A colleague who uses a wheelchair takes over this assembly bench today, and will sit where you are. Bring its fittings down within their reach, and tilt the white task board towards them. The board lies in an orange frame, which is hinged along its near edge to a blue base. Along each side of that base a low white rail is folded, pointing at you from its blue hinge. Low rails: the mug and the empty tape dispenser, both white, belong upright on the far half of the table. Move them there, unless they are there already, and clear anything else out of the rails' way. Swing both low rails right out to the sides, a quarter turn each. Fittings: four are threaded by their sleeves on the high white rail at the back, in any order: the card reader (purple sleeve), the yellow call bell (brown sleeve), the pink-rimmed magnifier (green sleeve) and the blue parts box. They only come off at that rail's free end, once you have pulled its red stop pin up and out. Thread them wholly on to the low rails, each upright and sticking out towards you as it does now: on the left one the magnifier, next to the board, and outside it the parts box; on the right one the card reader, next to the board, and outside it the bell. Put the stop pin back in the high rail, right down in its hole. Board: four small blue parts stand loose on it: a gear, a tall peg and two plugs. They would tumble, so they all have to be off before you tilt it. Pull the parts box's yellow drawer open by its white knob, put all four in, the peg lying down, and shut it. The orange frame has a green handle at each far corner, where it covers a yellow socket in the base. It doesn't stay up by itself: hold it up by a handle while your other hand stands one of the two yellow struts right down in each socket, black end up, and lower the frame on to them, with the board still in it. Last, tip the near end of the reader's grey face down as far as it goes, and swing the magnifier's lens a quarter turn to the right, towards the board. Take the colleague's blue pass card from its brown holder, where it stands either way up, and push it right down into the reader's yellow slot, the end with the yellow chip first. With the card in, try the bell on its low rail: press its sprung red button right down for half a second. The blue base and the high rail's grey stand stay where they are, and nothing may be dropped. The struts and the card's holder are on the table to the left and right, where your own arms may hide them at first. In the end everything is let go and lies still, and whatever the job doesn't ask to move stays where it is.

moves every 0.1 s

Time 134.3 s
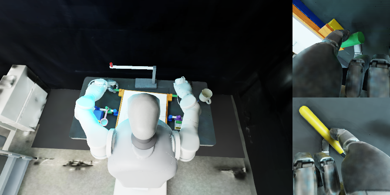C561 R600816434541584464441494420014e575728358 L437811439525596488512509599018e407724354

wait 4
R504490496 L500493499502500499490
R508478492500500501490 L500486498504500499490
R505476495502500510490 L499473497508500499490
R497482498503500518490 L499464495510500499490
R492484496507498521490 L498459492512500499490
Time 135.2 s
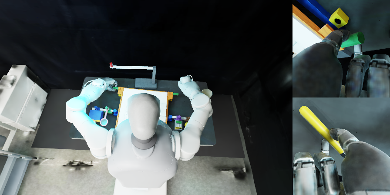C561 R599808431525591468444486418014e590719353 L437799437526597501512495599017e397717347

R489485493510497522490 L498457490513500499490
R489486490511497522490 L498457488513500498490
R488487489513497522490e536486470 L498457486512500498490
R489487489513497522490e532490469 L498458483512500499490
R489487489513496521490 L498459482513500499490
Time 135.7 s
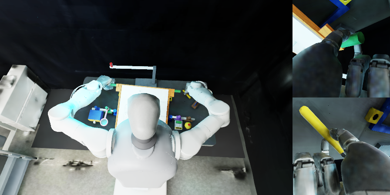C561 R591802426486599491457486411014e609712337 L436776430529593524512471595017e384708332

R489487489513496522490 L498464482512500499490
R489488488512496522490 L498469483510500499490
R488488489512496522490 L499484490505501499490
R488487489512496522490 L499496497
R488487488512496522490
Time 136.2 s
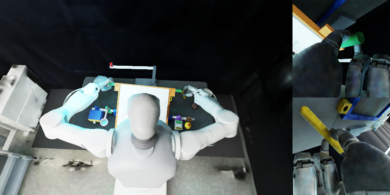C561 R583795421447584511469494405014e617715324 L435766425531589534512461591017e379706323

R487488488512496522490
R487491490512496521490
R487492491512495521490
R479498495510496516490
R473504499507498511490
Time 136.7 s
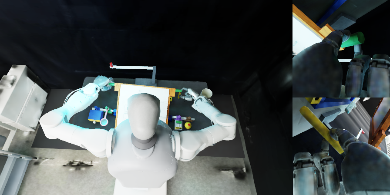C561 R573792417421557522477506403014e617721323 L435766425531589534512461591017e379706323

R466507500503499506490
R464510500
R469508501
R476507500
R488503500e498508499
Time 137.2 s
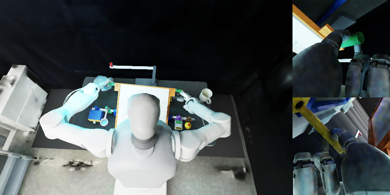C561 R558795418419554522478507403014e613725327 L435766425531589534512461591017e379706323

R497501500e500506496
hold
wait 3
R499501501
R499503501
R499505501
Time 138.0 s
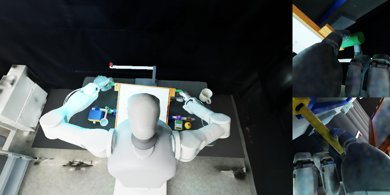C561 R558797418419554522477506403014e613727327 L435766425531589534512461591017e379706323

R499506500
R499506500
R500506500
R499504500e499507498
Re500506497
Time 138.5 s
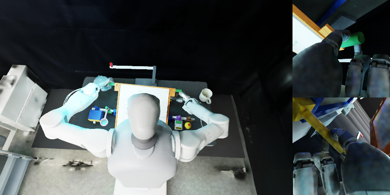C561 R558799418419554522477507403014e612729327 L435766425531589534512461591017e379706323

hold
hold
hold
R500502500
R500505500
R500505500
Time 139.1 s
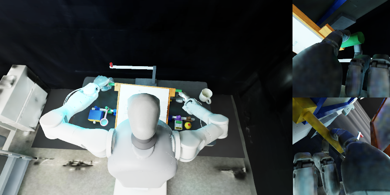C561 R558800418419554522478506403014e611730327 L435766425531589534512461591017e379706323

R500505500
R500503500501500500525
R500501500500500500525
R500500500500500500519
hold
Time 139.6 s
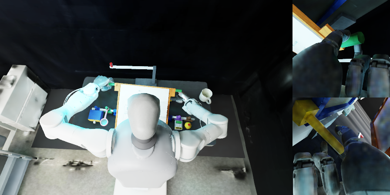C561 R558801418419554522478507403034e611731327 L435766425531589534512461591017e379706323

hold
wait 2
R513496498
R526493497500500499500
R523486482497500491500
R513481465495499483500e528469462
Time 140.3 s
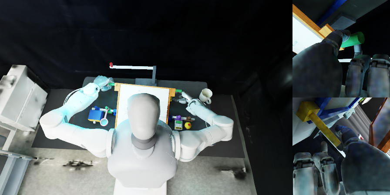C561 R564797412424562520479505402034e616724320 L435766425531589534512461591017e379706323

R509473455499500480500e528466449
R506468449502501479500
R505458460508502480506
R505451473512502483506
R505451491513502485506
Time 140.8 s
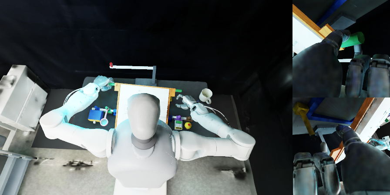C561 R566777392451583529482523404039e625710294 L435766425531589534512461591017e379706323

R505454503511502486500
R505459517509502485500
R506465527508501484500
R504479531506500486500
R505491533504501488500
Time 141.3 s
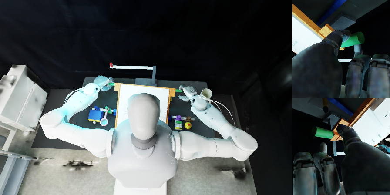C561 R570760404476588541489539409041e625708293 L435766425531589534512461591017e379706323

R502497519501501494500
R499499505
hold
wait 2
R499506504
R497512507
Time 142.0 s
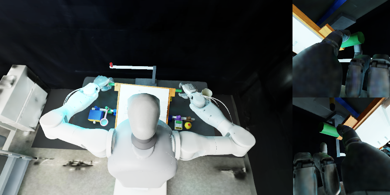C561 R570761408479589541489540409041e624710299 L435766425531589534512461591017e379706323

R496513506
R496511505
R497509504501499500486
R498508503501499500486
R499505501500500500487
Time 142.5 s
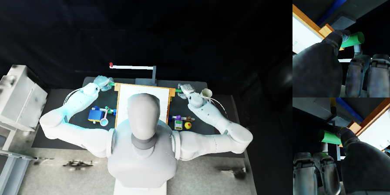C561 R568766410479588542490541409027e624711303 L435766425531589534512461591017e379706323

R499501500500500500494
R499500500500500500492
R499501500500500500495
R500501500500500500491
R500500500500500500492
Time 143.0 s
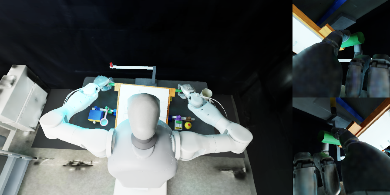C561 R568766410479588542490541409019e624711303 L435766425531589534512461591017e379706323

R499500500500500500492
hold
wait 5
L500500500500500500530
L500500500500500500530
L500500500500500500520
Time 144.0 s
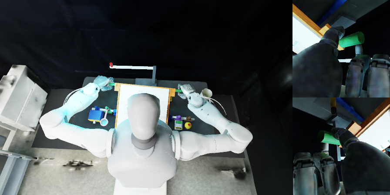C561 R568766410479588542490541409019e624711303 L435767425531589534512461591040e379705322

hold
hold
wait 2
L495488495
L491476490500499500500
L480486494497491499500
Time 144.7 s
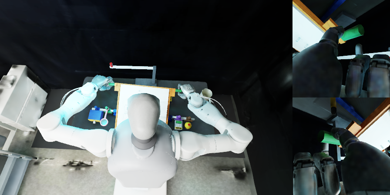C561 R568766410479588542490541409019e624711303 L432761423530589534509462592041e377704318

L471502499494484498500
L466519499491480498500
L464531498489478498500
L463538498488477498494
L464540498488477498494
